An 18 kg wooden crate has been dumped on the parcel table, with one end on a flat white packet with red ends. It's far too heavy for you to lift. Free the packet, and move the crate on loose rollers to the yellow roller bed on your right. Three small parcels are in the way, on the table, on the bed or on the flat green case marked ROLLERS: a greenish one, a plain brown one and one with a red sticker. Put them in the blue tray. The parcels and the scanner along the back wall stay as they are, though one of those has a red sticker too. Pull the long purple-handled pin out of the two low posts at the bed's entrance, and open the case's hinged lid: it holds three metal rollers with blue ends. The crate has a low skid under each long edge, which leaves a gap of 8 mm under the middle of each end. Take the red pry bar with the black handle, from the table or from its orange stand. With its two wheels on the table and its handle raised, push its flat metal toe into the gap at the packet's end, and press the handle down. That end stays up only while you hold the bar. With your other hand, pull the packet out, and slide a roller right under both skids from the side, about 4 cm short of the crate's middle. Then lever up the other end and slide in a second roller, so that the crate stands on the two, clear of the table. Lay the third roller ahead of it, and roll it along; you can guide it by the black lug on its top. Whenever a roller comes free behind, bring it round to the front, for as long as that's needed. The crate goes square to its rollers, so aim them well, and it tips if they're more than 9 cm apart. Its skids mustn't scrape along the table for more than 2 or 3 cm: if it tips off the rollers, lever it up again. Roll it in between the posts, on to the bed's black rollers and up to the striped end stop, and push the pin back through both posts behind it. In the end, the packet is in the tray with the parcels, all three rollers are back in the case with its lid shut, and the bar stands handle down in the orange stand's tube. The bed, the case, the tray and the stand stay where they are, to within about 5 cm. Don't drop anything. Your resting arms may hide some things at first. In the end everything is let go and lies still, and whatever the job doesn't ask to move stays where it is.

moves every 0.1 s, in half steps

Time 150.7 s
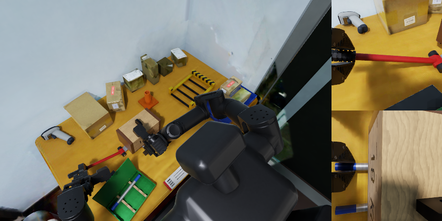C555 R473745349475594523569501572016e562675375 L398724318460572557525568431024e427644203

R502502504 L526528487493502492490
R502502504 L526528487493502492490
R502500504 L526528487493502492490
L526528487493502492490
R502500504 L526528487493502492490
L526528487493502492490
L526528487493502492490
L526528487493502492490
L526528487493502492490
L526528487493502492490
L529518490491502495490
